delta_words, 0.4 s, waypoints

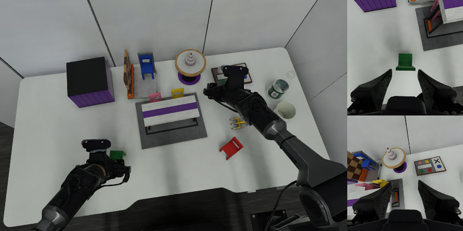R 155 690 379, -20 71 67, 98 19 9, 62. L -208 756 124, 3 94 35, 100 -2 -3, 65. Camera 860, 0 93 37, 100 0 0

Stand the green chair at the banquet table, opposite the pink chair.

R right 10 up 1 tipaway 1 tipleft 1 open 1 L right 1 down 11 away 2 tipnear 1 tipleft 1 open 1
